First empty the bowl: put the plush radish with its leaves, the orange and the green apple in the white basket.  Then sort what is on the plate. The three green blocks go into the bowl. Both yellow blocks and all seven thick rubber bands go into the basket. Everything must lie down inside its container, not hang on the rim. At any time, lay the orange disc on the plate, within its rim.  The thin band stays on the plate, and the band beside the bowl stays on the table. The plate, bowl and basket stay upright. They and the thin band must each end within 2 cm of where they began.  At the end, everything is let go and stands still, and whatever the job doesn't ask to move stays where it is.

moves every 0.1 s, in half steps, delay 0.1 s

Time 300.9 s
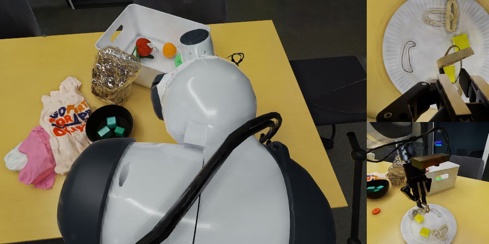C562 R523684355522597495492497400025e500556258

R498502493
R498506496
R498504499
hold
hold
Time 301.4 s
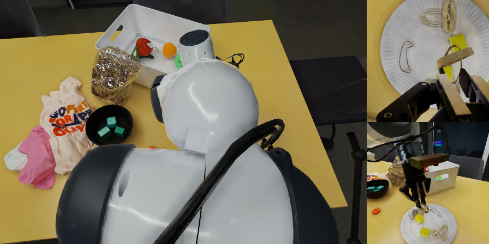C562 R523684353522597495492497400025e500556256

R499502504
R499502504
R499502504
R499502504
R499502504
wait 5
R489484517
R478464534
R458428566497498500490
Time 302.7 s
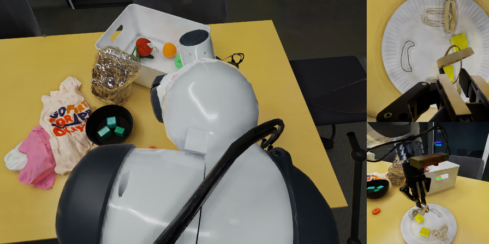C562 R522683355522597497492498400025e499556257

R441398591494498501490
R425378611492496504490
R419372622491496505490
R414382631488494506490
R413392635486490504490
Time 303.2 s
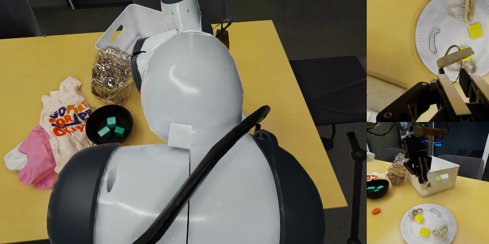C562 R511662372523597498494500400025e497557262

R405416646485488506490
R396436655483488505490
R394484663483488505490
R396522670483486505490
R405572665483488505490
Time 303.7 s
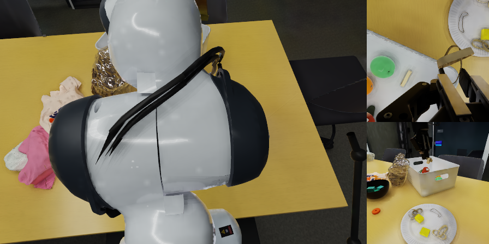C562 R495649398523597497500497400025e490563282

R415606659483488505490
R421634642485490506490
R422648624485490506490
R420656595488490506490
R416660574489492507490
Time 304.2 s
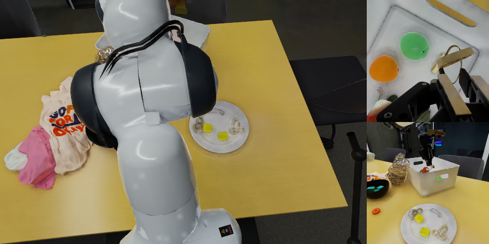C562 R483672420523597492505491401025e482580307

R427638550494494508490
R440616534497496508490
R455586521498500506490
R464566513498502506490
R471538508498502506490
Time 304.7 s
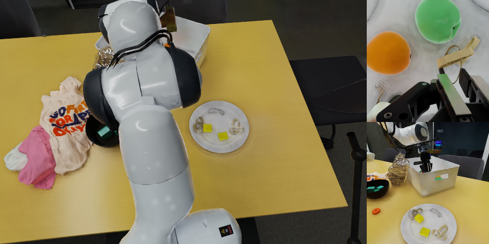C562 R476693426523597491509489401025e479593318

R475522506499502507490
R476510504501502506490
R476504504501502506490
R479504501498502506515
R478506498498502506515
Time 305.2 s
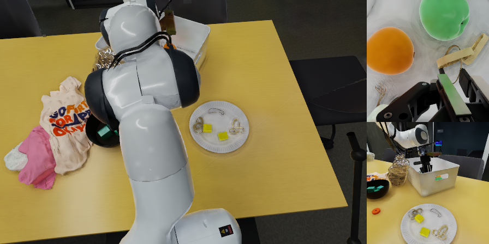C562 R475696427522597491509489401025e478595319

R481506498498502503515
R487506500498502503507
R493504499
hold
R504500498
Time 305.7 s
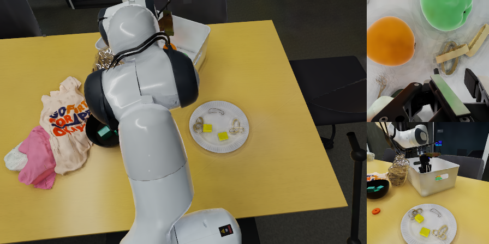C562 R472697427520598491508489401039e478596319

R504498498
R504498498
R504498498
R503498500
hold
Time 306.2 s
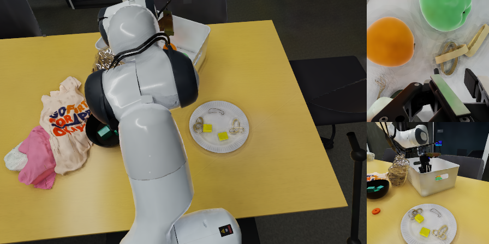C562 R472696427520597490508488401039e478596320

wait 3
R506474499
R510448497
R534406489
R557370476
R576352446502500504500
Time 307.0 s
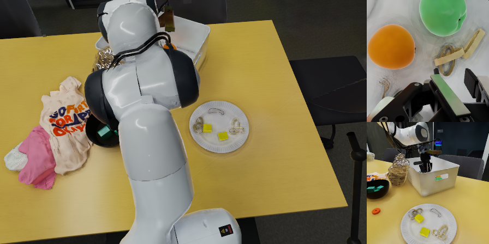C562 R475688427521597490506489401039e479592317

R589350417502500507500
R586368375503500510500
R579386343503500512500
R568410317504500514500
R560426305508500516500
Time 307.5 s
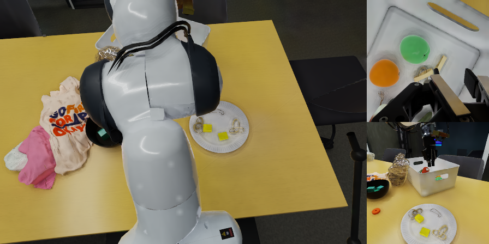C562 R491663413517598491501490400039e487575301

R560454298509500517500
R566476294512502517500
R569512297514502518500
R570540303514502518500
R562574312513500516500
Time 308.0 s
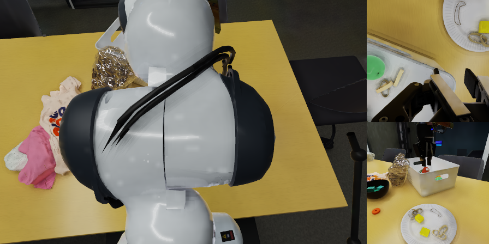C562 R503657386509599493496493400039e494560275

R553596323514498514500
R540618346514496511500
R530630366513496510500
R516616403511494506500
R508596435510492503500
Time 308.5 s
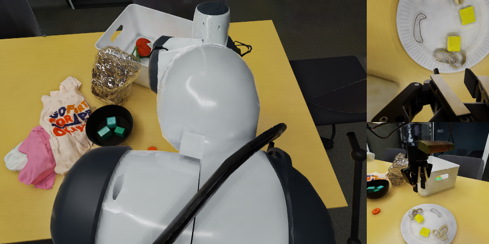C562 R514675359501600496491496400039e499556256

R499556466509492502500
R497526485507492501500
R499508494507492501500
R500502497507492501500
R500502497506492499500
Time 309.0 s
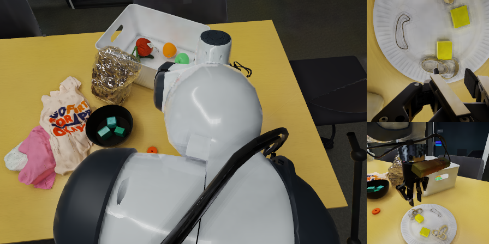C562 R515685353500600497491497400039e500556255

R500502497506492499500
R499502494506494499500
R499500494503494500500
R499496494
R498494496
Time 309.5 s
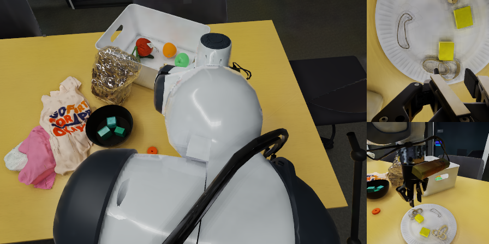C562 R515686353500600499495499400039e500556254

R498494499
hold
hold
hold
hold
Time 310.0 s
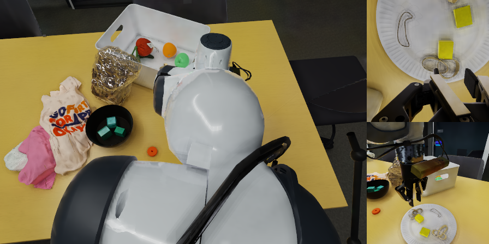C562 R515685353500600500495500400039e500556254

hold
R517522498
R531542496
R534568496
R533586500
R523586503
R512578507
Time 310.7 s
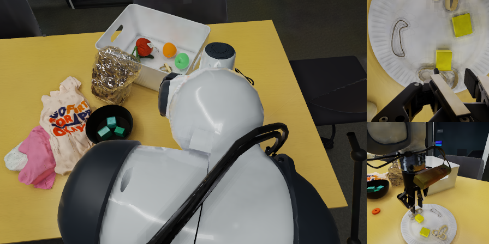C562 R519693351500600500496500400039e500557258

R507564511
R504552511
R503542512
R501536511
R500526510
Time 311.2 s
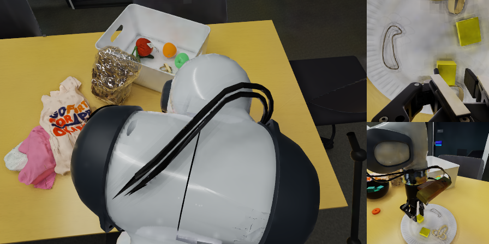C562 R520702351501600499496499400039e499558266

R498520512
R497514510
R497510510
R497508510
R497508510
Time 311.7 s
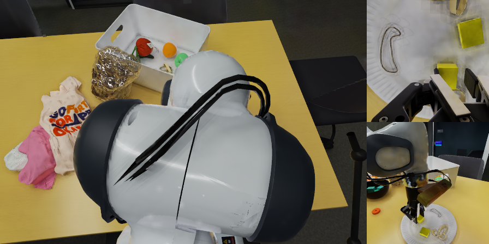C562 R520703351501600499495499400039e499558268

R497508510502500501461
R499506507502500501461
R502504507500500500465
R503502505500500500474
R509498502500500500475
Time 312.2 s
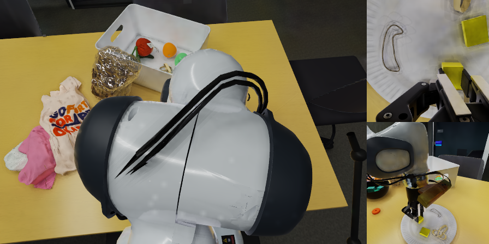C562 R519704352500600500495500400026e499558270

R514494501500500500475
R518484499
R518476499
R512444497
R508416493
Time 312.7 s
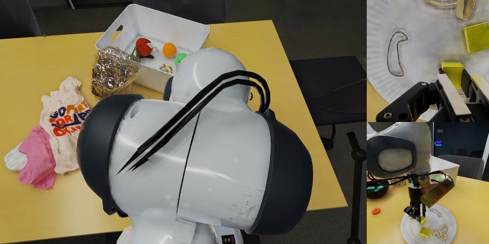C562 R522703353500600501495501400026e499558268

R503400490
R504396485
R506420479
R507446478
R509470476497504495490
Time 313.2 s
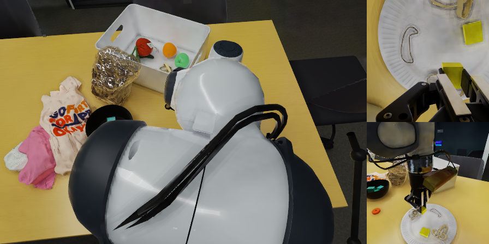C562 R521690355498600501497501400026e500557261

R510482477497504495490
R510488477497504495490
R510488477497504495490
R508486481498504496490
R501488486
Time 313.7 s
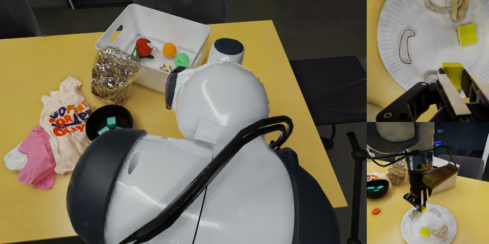C562 R523689353500600500496500400026e501557258

R497492490
R497496495
hold
hold
R500504503
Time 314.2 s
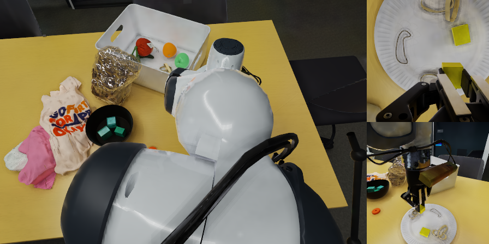C562 R522687352500600500495500400026e500556255

R500504503
R502504504
R502504504
R502504504
R502504504
R502504504
R502504504
R494482518
R485462534
R469424562500502500490
R454392584
R438372601499506502490
R427362611498508503490
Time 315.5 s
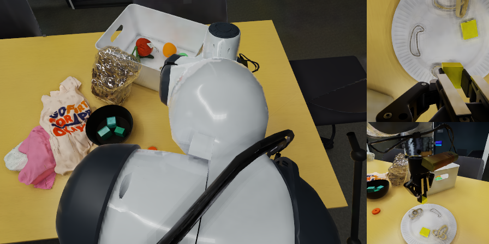C562 R519676361502600501495501400026e499556256

R418368619499510504490
R415378627496510505490
R408410639496510505490
R401438651495512506490
R393488658493512505490
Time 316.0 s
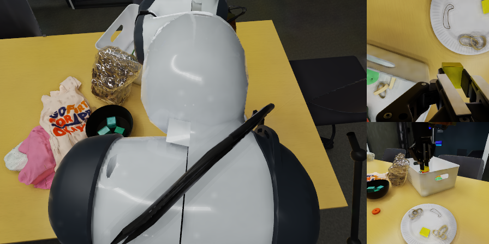C562 R507654380502600502490503401026e497557263

R389528660493512505490
R389564657493512505490
R390586652493512505490
R395600646495510503490
R397606643498510503490
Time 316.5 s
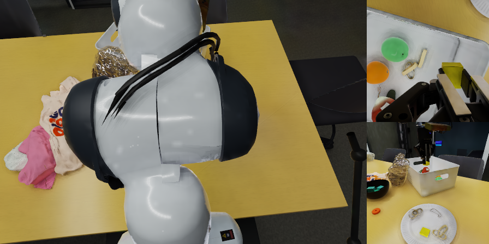C562 R487662406502600500483500401026e490566289

R402618637499508504490
R406626632499508504490
R416634619502506504490
R425638611502506504490
R440622588
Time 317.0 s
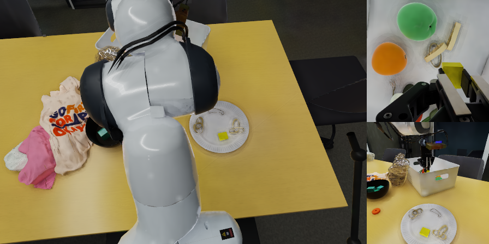C562 R473685425502600499479499402026e484583310

R451600568
R463576550
R470556538
R473532527503500505490
R477514520503500505490
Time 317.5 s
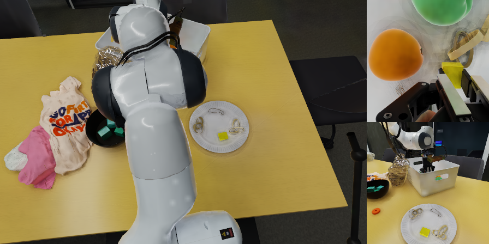C562 R470700432502600499479499402026e481595320

R477506513
R480504509
R480502509501502506517
R480502509501502506517
R483502509502500504517
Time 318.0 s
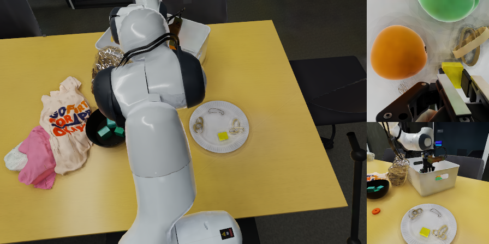C562 R469701434501600499478499402029e481597321

R488502506500500503510
R493502502
hold
hold
R504500498
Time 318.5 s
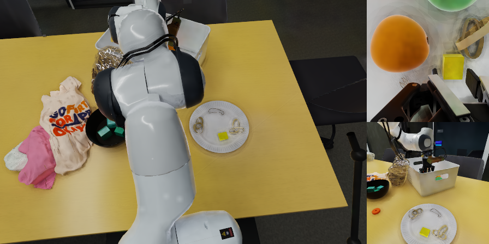C562 R467702435500600500478499402043e481598321

R504498498
R504498498
R502498497
R502498497
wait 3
R503474492
R506448489
R522404469
R537366447
R556346419498496499500
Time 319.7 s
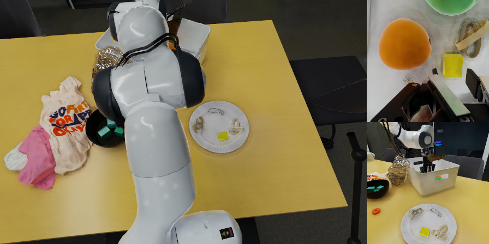C562 R468696435500600500478500402043e481595319

R572342393
R587356370497494500500
R599372356496492499500
R609394344496490499500
R613412337497490498500
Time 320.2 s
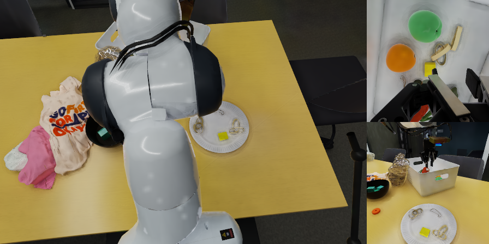C562 R481669423499600501480500402043e487577304

R618436331498490496491
R621454328498488496491
R624480328499486494493
R625500329501486496500
R625520336502486494500
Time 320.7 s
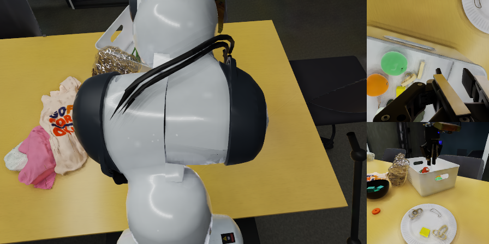C562 R506658395498600498485498401033e495562281

R624532340504486495500
R620540345505488494500
R619542349505488494500
R615550354505488494500
R613554357507488495500
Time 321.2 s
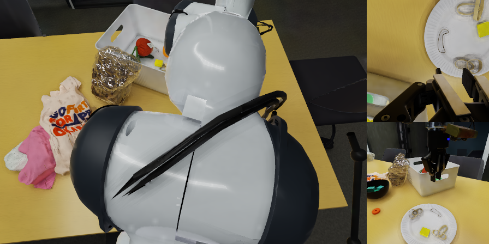C562 R527664372498600497490497401033e499557265

R601574373507490495500
R588590386505490494500
R557588418505492494500
R535580446502492494500
R515550474502494494500
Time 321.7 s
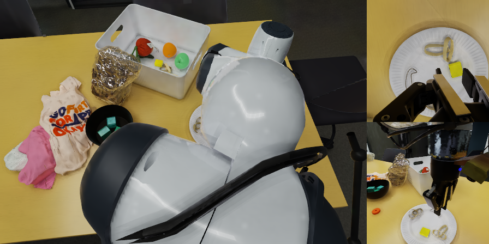C562 R545679351497600499492499400033e502557257

R510526490502494494500
R508510499502494494500
R507502501502496494500
R507500501502496494500
R508500499502496494500
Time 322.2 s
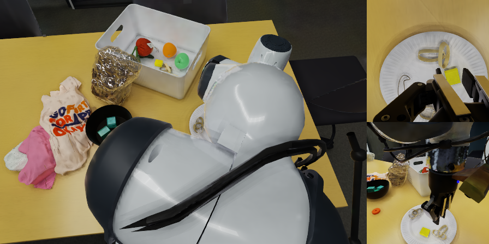C562 R546684349498600499493499400033e503557258

R507500498502496494500
R504500495
R501500496
R500498497
R500496497
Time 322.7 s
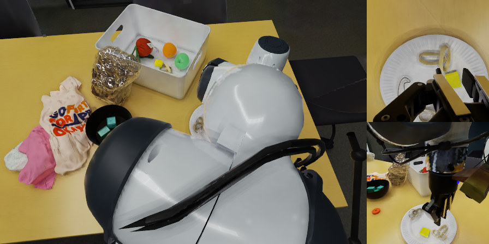C562 R546684349500600500495500400033e503557258

R498494499
R498496499
R497496498
R497498498
hold
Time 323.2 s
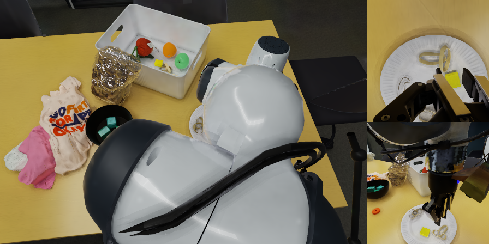C562 R546684349500600500495500400033e503557257

hold
R516516500499498502500
R534532499497494500500
R538556500499494502500
R539576503
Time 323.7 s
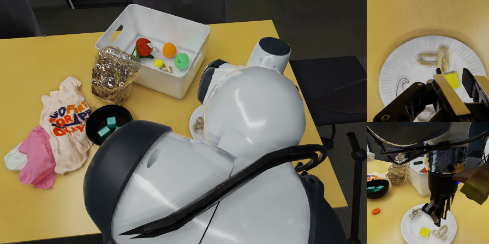C562 R548685348501600500497500400033e503557259

R526580505
R515576510
R510564510
R506554512
R504544511
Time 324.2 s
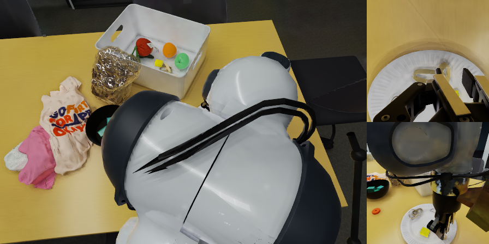C562 R551696347501600500498500400033e504558267

R501536511
R500528513
R500520513
R500516513
R498512512
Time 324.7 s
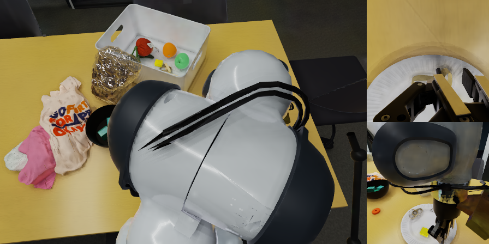C562 R552699347501600499498499400033e504559271

R497512513
R498512512
R498512512
R501508511
R504504508498498499467
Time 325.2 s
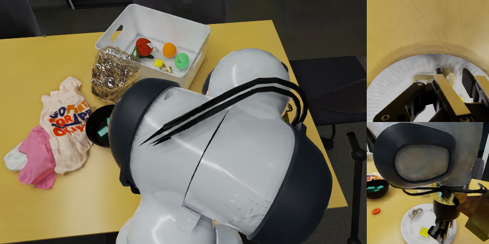C562 R551701348499600500498500400033e504559272

R505500507498500499467
R506498502498500499470
R504498498500500500480
R501482496500500500480
R499466494500500500480
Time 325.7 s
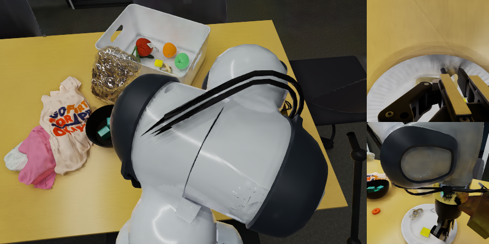C562 R552701349500600500498500400020e504560273

R498440496
R495416493
R493402489
R493398487
R492424484
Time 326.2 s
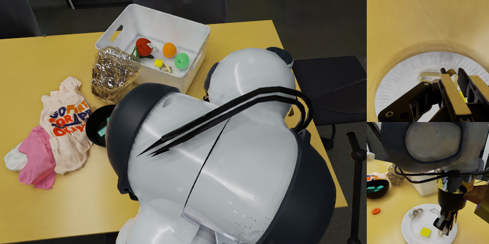C562 R552691351499600500500500400020e504558268

R495450481
R496474479
R499486479495504496490
R499492479495504496490
R498492480495504496490
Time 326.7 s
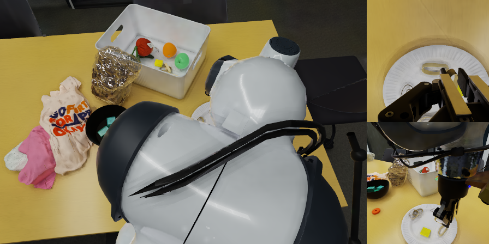C562 R552686351499600501500501400020e504557262

R497490485
R494492488
R495494491
R497496495
hold
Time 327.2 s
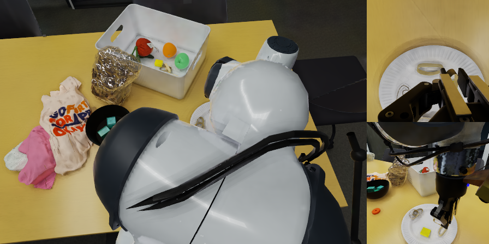C562 R552684349500600499498499400020e504557260

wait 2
R502504501
R502504501
R502504501
R503502502
R503502502
R503502502
R503502502
R488488518
R474476533500498500490
R445448563499496502490
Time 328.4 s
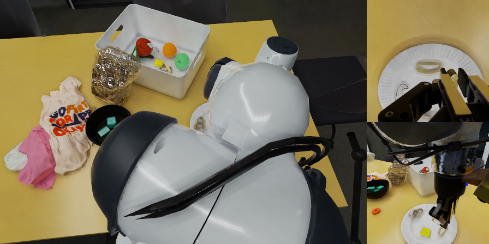C562 R551684350500600500499500400020e503557259

R420424588498494503490
R400406607498492503490
R390398617498492506490
R386398619498490506490
R386402621497488508490
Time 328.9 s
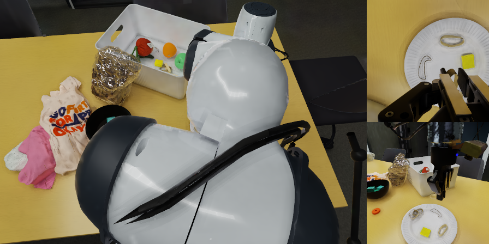C562 R535668366501600499505498400020e500557262

R385410623494486508490
R384416627493486509490
R382432636491484508490
R381446643491484508490
R383482655491484508490
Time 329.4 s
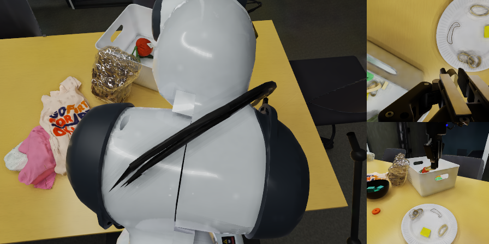C562 R515651385500600496516496401020e497560273

R388514664490484510490
R395558662491484508490
R400592655491484508490
R397620633491484508490
R390634610491484508490
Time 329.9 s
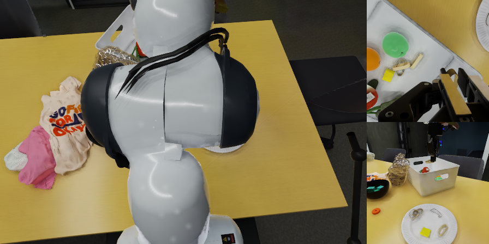C562 R497658409498600492524493403020e492569295

R381638582494484508490
R375638564497484508490
R379632547499488507490
R384628533501492506490
R407606524503498505490
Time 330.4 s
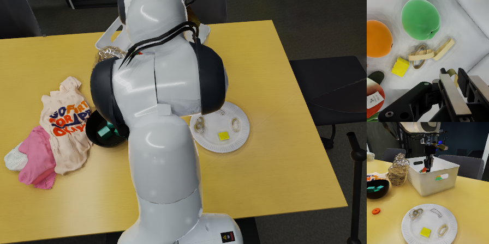C562 R480681417497599487532489406020e487581310

R428586517503500505490
R450568514503502505490
R463558511503502505490
R471540510502502507490
R475526509502502507490
